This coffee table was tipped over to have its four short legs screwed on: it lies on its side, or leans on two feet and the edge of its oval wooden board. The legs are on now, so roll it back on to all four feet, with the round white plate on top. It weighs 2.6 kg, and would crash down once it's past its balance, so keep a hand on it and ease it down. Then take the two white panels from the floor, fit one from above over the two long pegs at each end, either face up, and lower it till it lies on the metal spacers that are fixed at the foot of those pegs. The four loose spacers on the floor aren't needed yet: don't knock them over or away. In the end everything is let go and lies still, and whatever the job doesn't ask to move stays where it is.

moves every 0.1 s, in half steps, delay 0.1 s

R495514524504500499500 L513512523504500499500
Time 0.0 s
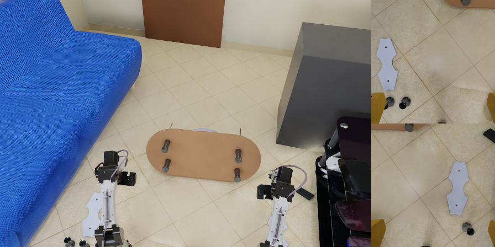C544 R601806447506587549599499489094 L422804467506587549600497491094

R487526550508500500500 L526526547508500500500
R481538564508502500500 L535538563508500500495
R478544567507502502500 L537544564506498498495
R478548569507504502500 L534544565506496498500
R485536548504506501500 L524534547504494499500
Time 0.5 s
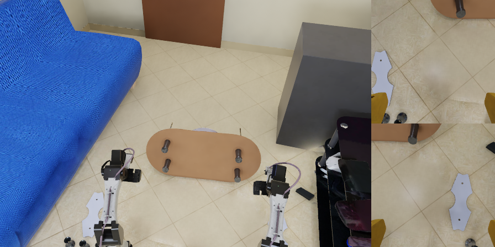C544 R599812460506582556600498491094 L429810480509583555599497488090

R482536547504506501493 L524534547506494498500
R483534557508504500493 L529534556508496500500
R478542569509504502500 L535542565508498500500
R483540549 L526538547
R483540549504504501500 L524538547504496499494
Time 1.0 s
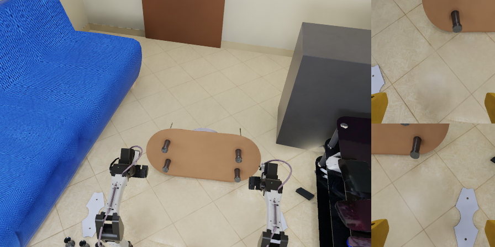C544 R595820472507580560599499490088 L435817491510580559599497488090

R481536557510504499500 L529532556510496499494
R478542567510504499500 L535540565510496499500
R482542547 L528540546
R483542549502504501493 L526540547502496501500
R481536557508504500493 L529536556508498500500
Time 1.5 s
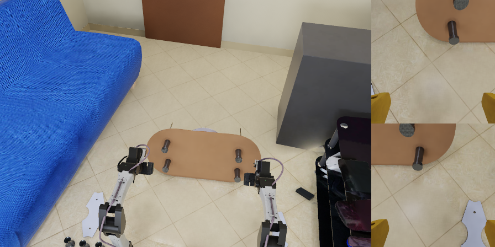C544 R593827484509575565599498489085 L441824503510576564599497488084

R476542569510502499500 L536540567510498499500
R480542547 L526542547
R482544547502502501500 L528542546504498501494
R481540557508504500500 L531536556508498500494
R476544567511502501500 L537542564511498501500
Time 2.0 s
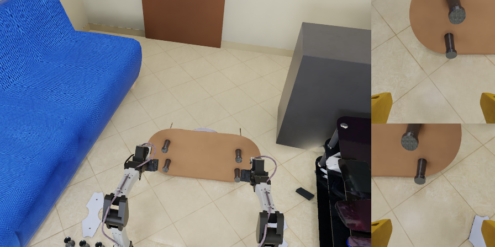C544 R590833497510569572599498488082 L447830515511571570599497488079

R478542548 L528540548
R480542547504502501494 L527532550506498500500
R478536561508504500494 L530522562512498499500
R474540570510502499500 L538522574514498498500
R479530556508502500500 L534512561512498499500
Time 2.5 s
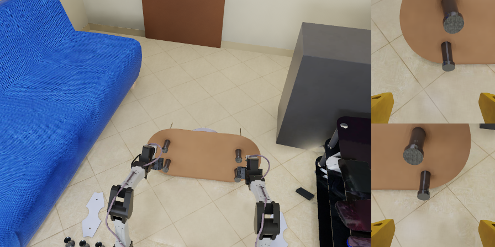C544 R586844508510567574599498488076 L453841526511569571599497487079

R480514562513502500500 L535504563514498498493
R481498570516504499500 L534498567518498499493
R477502573516502499500 L535498571518498499500
R477510563513502500500 L532506559512498499500
R482502547511502501500 L524498547512498499500
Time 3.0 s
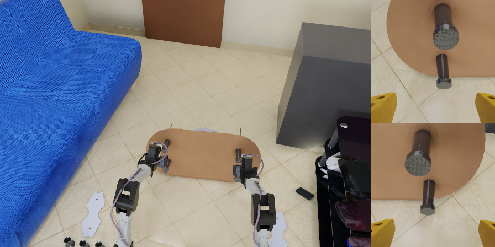C544 R584851519511563577599498488076 L459848536512566575599498486072

R485494542511502501494 L520488542512498499500
R485488542513502500494 L522484539512498499500
R484486540513502500500 L522484539512498499500
R483492534509502502500 L520486534512498497500
R484492532509502502500 L517488530510498497500
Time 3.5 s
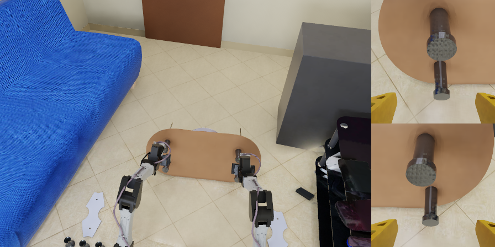C544 R583854524512561578599498487071 L462850541512563576599498487072

R487488533511502501500 L517486530510498497500
R487488533511500501500 L518484532512498499500
R484490532509500502500 L517484530512498499500
R484488525508500500500 L515484525510498499500
R485484521508500500500 L512482521508498498500
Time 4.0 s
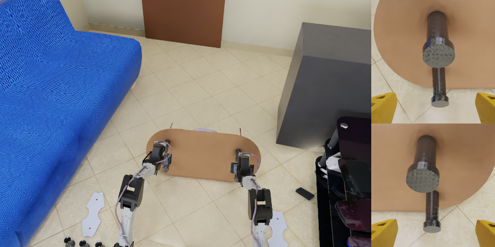C544 R582856527512560579599498487071 L463852544511562578599498487072

R487480518509500502500 L511478518508500498500
R489482518507500502500 L511478518508500498500
R489482518507500502500 L511478516508500498500
R489482518507500502500 L509478516508500498500
R488484516506500500500 L511478516508500498500
R490484515506500500500 L511478516508500498500
R490484515506500500500 L511478516508500498500
R488484516506500500500 L509480516508500498500
R488484516506500500500 L509480516508500498500
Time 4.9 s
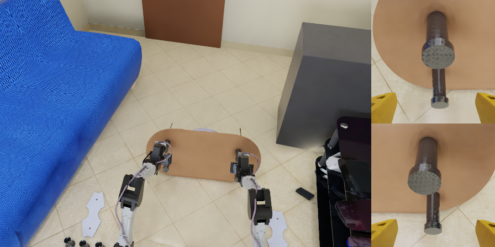C544 R582855527512559580599498487071 L463851545512561578599498487072

R490484515506500500500 L508484512506500498500
R488484516506500500500 L509488510
R488484516507500502500 L507488510
R488484516506500500500 L507488510
R488484516506500500500 L509488510
R488484516507500502500 L507488510
R488484516507500502500 L507488510
R488484516507500502500 L507490510
R488484516506500500500 L509490510
R488484516507500502500 L509490510
R491486513 L507490510
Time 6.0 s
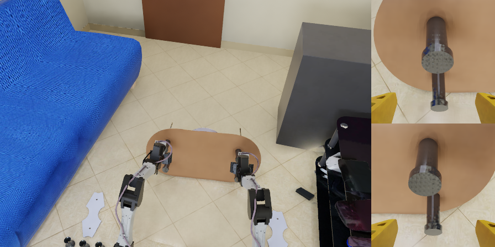C544 R582855528512559580599498487071 L463850545512561579599498487072

R493488512 L507490510
R493490510 L507490508
R493490510 L507490508
R491498540 L510502535
R488506568 L514514563
R490510565 L511520559
R493524556498500501495 L507532554500500500493
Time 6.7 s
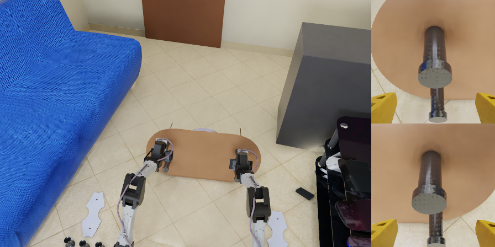C544 R581856536512557581599499487071 L466852552512559580599498487072

R497528555500500500495 L507532554502500499493
R499524552 L507522554
R502524541 L505520544
R501514527500500500460 L500510529500500500460
R503500516500500500460 L497498518502500499460
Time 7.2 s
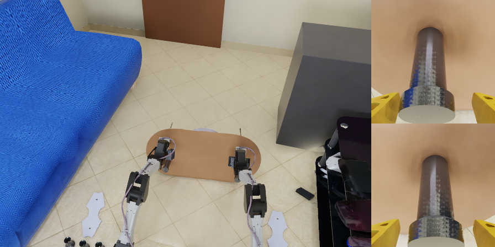C544 R581862544512558581599499487046 L467859560510560579599499488045

R502494508502500499479 L501492510501502498480
R502494508502500501484 L507494508503504497483
R502494508502500501484 L507492508503504497483
R500494508502500501483 L507494508501504498483
R497492490506498500490 L504492491508504498490
R497492474510500499490 L500492473512504497490
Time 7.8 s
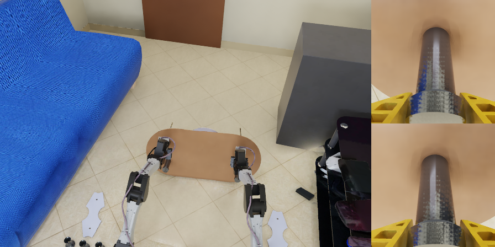C544 R581862544512557581599498486042 L466859561510559580599499489042

R491496448514498498490 L495498445515504496490
R490500428514498498490 L488500424514502498490
R488506416514498498490 L486506410512502499490
R488512408512500499490 L487512404510502499490
R493512425506500498490 L488512422506502498490
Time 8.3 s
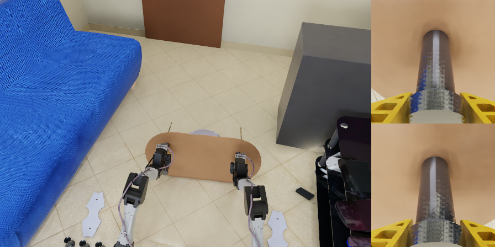C544 R580862533513543589599499486042 L465859549512545589599498488042

R493518425504500499490 L486520423504502499490
R492526421504500499490 L486528417504502499490
R493530425502500499490 L487530420502502499490
R492540423498500501490 L487540418
R493550419498500501490 L488550414496502501490
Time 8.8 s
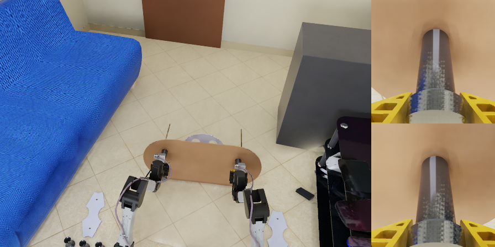C544 R578864522513534593599499486042 L463861537512536592599498488042

R492552423 L489552418
R494562423490500501490 L489564418492502502490
R493570419490500501490 L488572414490502503490
R494570429488500501490 L488572424488502503490
R494580429485502500490 L488582424485502504490
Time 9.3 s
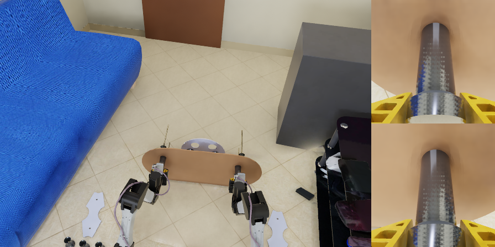C544 R576868510513528595599499487042 L461865524513530595599497487042

R495590426484502501490 L487592420483502505490
R495600424482502501490 L489604418480502504490
R495606426480502502490 L489610420478500504490
R495610433478502502490 L489614426476500505490
R496614435473502501490 L490618430473500506490
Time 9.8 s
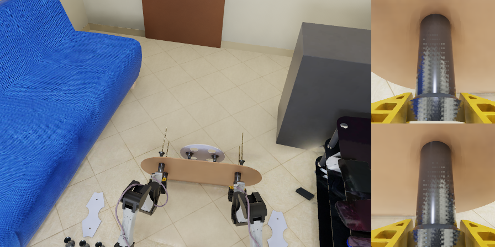C544 R575874501513524596599499487042 L460871515513526596599497487042

R498612442471502502490 L490618436471502506490
R498612442470500503490 L490618438469502507490
R496606445471500502490 L491612440471502506490
R499588452476500503490 L491594448475502507490
R499554469484502503490 L494562464483502505490
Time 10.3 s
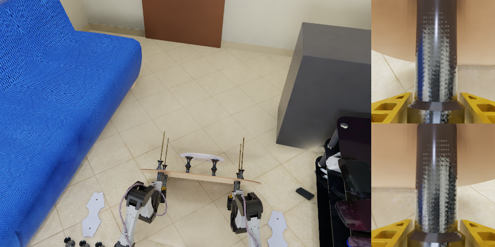C544 R574889493512535593599498487042 L459886506513537592599497488042

R500528479492502502490 L495538476491502505490
R500514487 L495526483495502504490
R500512485 L495526483495502504490
R501506489497504503490 L496522485495502504490
R500506487 L496522485495502504490
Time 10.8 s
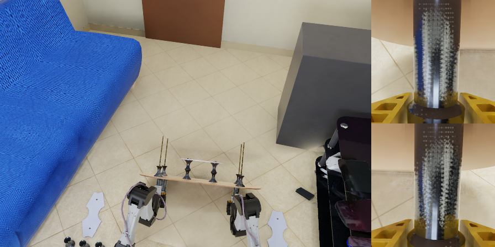C544 R573893491512538591599497488042 L458890504513539591599497488042

R500508485 L493528483495502504490
R499510484 L493532481493502504490
R500508485 L493530481493502504490
R500508487 L495526483491502505490
R500508487 L495526483491502505490
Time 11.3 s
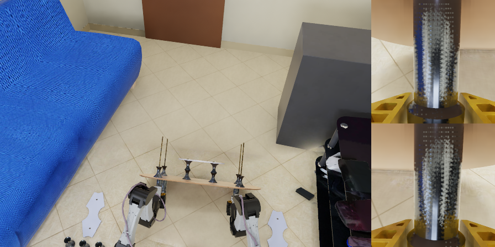C544 R573893490512539591599497488042 L458891504513538591599496488042

R500506487 L494524485491502505490
R500506487 L494526485491502505490
R500506487 L496524485491502505490
R500508487 L496524485491502505490
R500506487 L494524485491502505490
R500506487 L494524485491502505490
R500506487 L494524485491502505490
R500508487 L496524485491502505490
R500506487 L496524485491502505490
R502506491 L496524485493502504490
R502506491 L494522485493502504490
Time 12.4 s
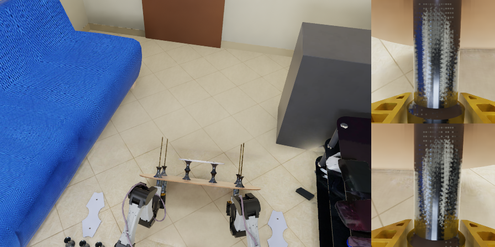C544 R573893490513539591599497488042 L458891504513539591599496488042

R502506491 L494522485493502506490
R502506491 L496520487493502506490
R502506491 L496520487493502506490
R502504493 L494520487493502506490
R503504495 L496520487493502506490
R501502498 L496520487493502506490
R501502498 L496518487493502506490
R501502498 L496518487493502506490
R501502496 L496518487493502506490
R503502495 L496518487493502506490
L496518487493502506490
L497518488493502506490
L497516488495502506490
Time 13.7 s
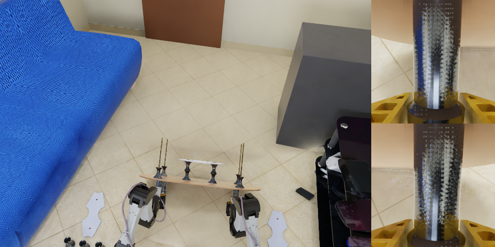C544 R573894489513539591599496487042 L458892503513539591599496488042

L497514490495502506490
L497514490495502506490
L497512490495502506490
L497512490495502506490
R499502498 L497518488495502506490
R498506494 L494526485495502506490
R498508494 L493530483495502506490
R498510492 L493530483495502506490
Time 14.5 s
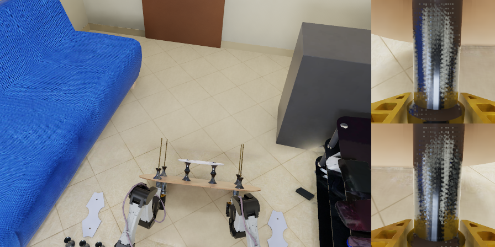C544 R573894488513539591599496487042 L457894502513540591599495488042

R499506496499502504514 L494524485495502506514
R501504498499500504513 L495518489496502507513
R501502502500500500510 L498508494499502504510
R498498507499494490500 L504486507506500498500
R498498507500492485500 L505482509507500496500
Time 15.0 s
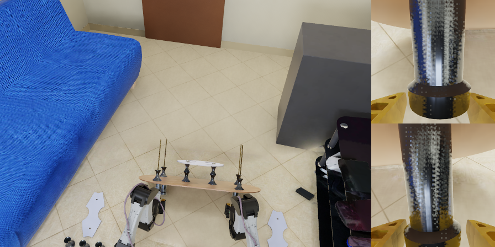C544 R572896486514541590598506483054 L456900499512545588599499487054

R498498507499490484500 L505482511507500496500
R498488480495490483519 L500470487503500495518
R497480453493490481519 L496458464499502496518
R497450424491492484512 L492424442496502495512
R491416417494492485500 L500380444502502491500
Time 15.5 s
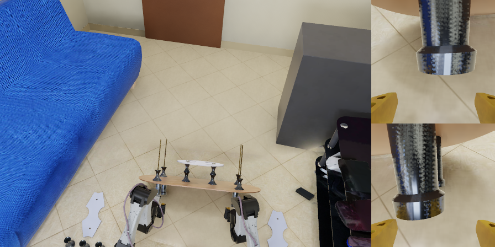C544 R574897475515548586598504481073 L452901490510554583599503486073

R488378437496492487500 L507346467507502488500
R489358464499492488500 L511332488509500487500
R489332499505490490500 L514322513511498486500
R489322518508488491500 L519316524514498483500
R486320531508488491500 L524312539516498483500
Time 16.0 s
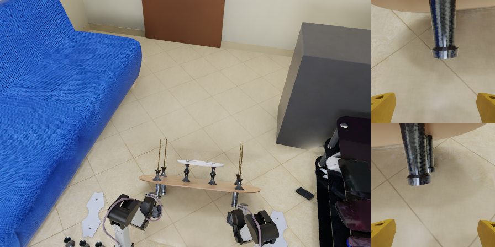C544 R575876461517560578598501479075 L450879479508565575599505485075

R484310544510486493500 L527302550520498482500
R485310556510486493500 L527304565518498482496
R489314562506484492500 L524310574516498483500
R495328583504482493494 L523324593514498483494
R499340596504482493494 L519338607514498483500
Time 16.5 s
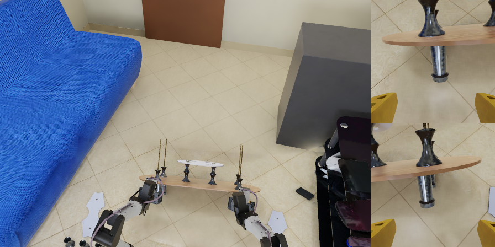C544 R574846469517562576597502477072 L454851487510568573599502484070

R501372618501480489493 L520368625513498486500
R503402626498478486500 L519394630509500487500
R506428636497476484495 L517416637507500490494
R507440640497476484500 L516424641509500489494
R508450643497476484500 L517432643512500490495
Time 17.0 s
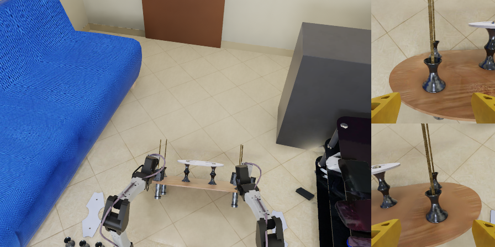C544 R577831495517565574597504475063 L456838512511570570599499486063

R511458645499476484500 L517438643512500490500
R511462632499476484495 L515442629512500490500
R511464616499476484495 L511442618514500490500
R506464592501476483500 L506442594514500492500
R504462578503476482500 L505442582514500492500
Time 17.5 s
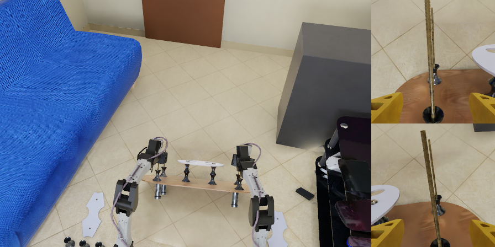C544 R580830520517567572597503475059 L460837535512572569599497485061

R501466554503478482500 L503444560512498492500
R502468541503478482500 L501446548514498492500
R502472522501478483500 L499448532515498494500
R503474516502478485500 L497450524515498494500
R503474510502478485500 L493452521513498494500
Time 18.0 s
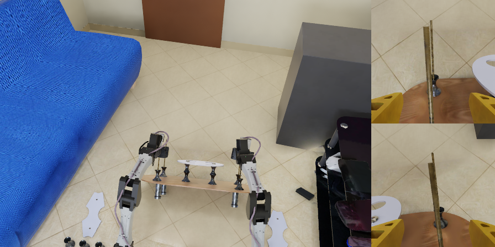C544 R580828527517566573597502476059 L461836541513571569599497485061

R501476510502480485500 L493452521513498494500
R501476510501480483500 L495452520513498494500
R500476508501480483500 L495454520513498494500
R498476509501480483500 L495454518513496494500
R498476509500478485500 L495454518512496492500
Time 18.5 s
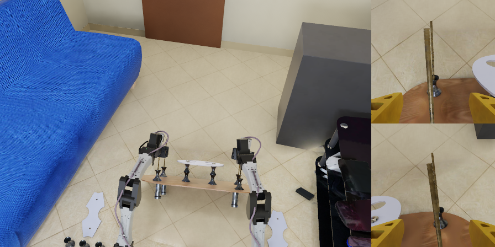C544 R581828527517566573597502476059 L461836542513571569599497484061

R498476509500478485500 L495454518512496492500
R499476511502478485500 L495454518512496492500
R499476511501480483500 L495454518512496492500
R501478510501480483500 L495454518512496492500
R501478510501480483500 L496462516511498495500
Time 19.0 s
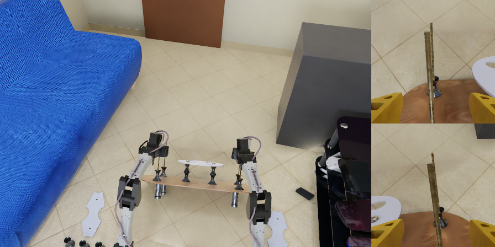C544 R581828527517567573597502476059 L460834543513570570599497485061

R498478509502478485500 L498474509507498496500
R498478509502478485500 L502484506505500496500
R498478509502478485500 L501486504
R500478508501480483500 L501488504
R500478508501480483500 L501488504
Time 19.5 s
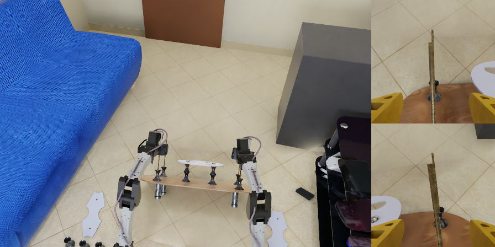C544 R581828527516567573597502476059 L460832543514569571599496485061

R500478508501480483500 L499488504
R498478509501480483500 L501488504
R498478509502478485500 L501488504
R500480508500480485500 L501488504
R500482508500482485500 L499488504
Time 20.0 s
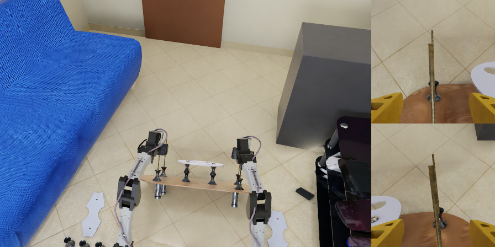C544 R580827527516566573597502477059 L460832543514569571599496485061

R500482508500482485500 L501488504
R500486506500484485500 L501488504
R500488506500484485500 L499488502
R502488506500484485500 L499488502
R503504526504484484494 L500506527510498497492
R508522548510484485494 L500522550514498498492
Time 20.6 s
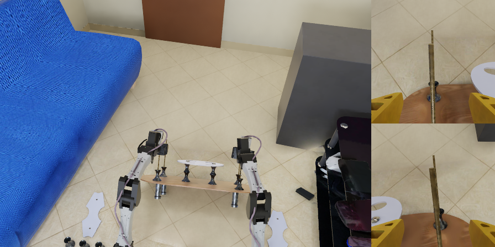C544 R580827528516565574597502477056 L460831545515566573599495485057

R511538559510484483491 L500546558510498499490
R514554554501484483493 L502564556502498499493
R512550542497484482490 L504548543502500499491
R509526537499482484493 L506522534504500499494
R503490526504482484460 L504498520506500500460
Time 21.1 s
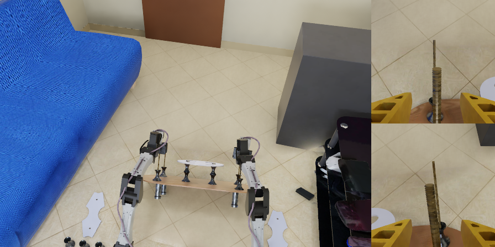C544 R583839537517563576597502477041 L461841555515564576599495485041

R501468518506482484460 L502488514506500500460
R500466515506484484483 L502490506504500499483
R500466515508490491495 L500492506502500501495
R500466515508490493500 L500492506502500501495
R500466515508490493500 L500492506502500501495
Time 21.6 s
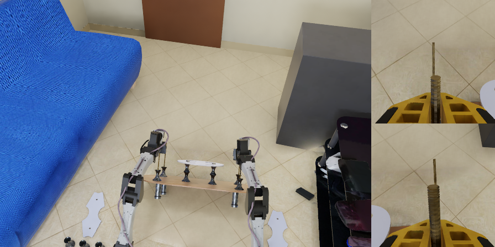C544 R583839538516563576598498481006 L461841556515563576599494485006

R497460490514490492496 L497484482509500502495
R494454466520492490496 L493478460515500500495
R492450436520492490496 L490474430517500501495
R490448415518492491496 L488472410515500502495
R491448413516494489496 L488472410511500503495
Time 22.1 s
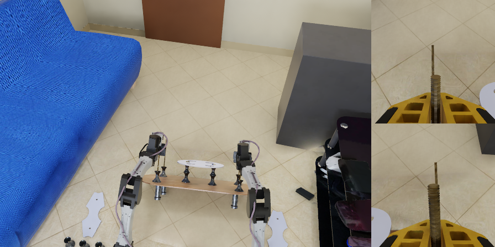C544 R582837532515554583598500482006 L461839550517554582598493484006

R492452409512496490496 L485478404509498504495
R493456404511496488496 L484480403507498504495
R492458400511498488496 L483482397507496504495
R495460426509498489496 L483486421504496505495
R496464428507498490496 L482490422504494505495
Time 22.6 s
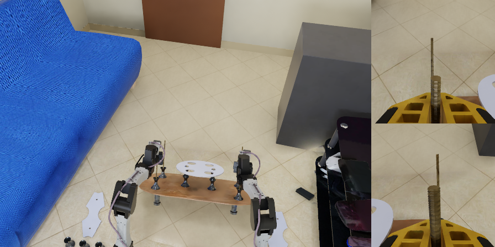C544 R579835515514550586599501483005 L459836534519549585598494482006

R494466423507498490496 L482494416503494503495
R494468406507500490496 L480496402503494503495
R496468430508500491497 L484496423503494503495
R495470433509500495500 L485500427503494503495
R495474426509500495500 L483504420503494503495
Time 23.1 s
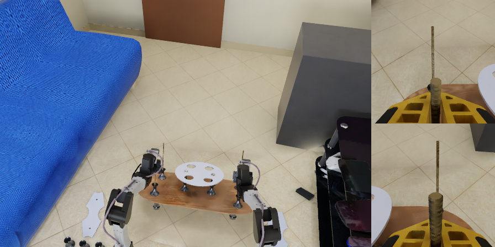C544 R578836501515549586599499484004 L457836521519547586598495481006

R493478412509500495500 L483508405501494504495
R495482410507500496498 L482512403499494502495
R495484410507500494498 L483516405499494502495
R497480426507500494498 L485514421
R498484428507500494498 L488518422499496502495
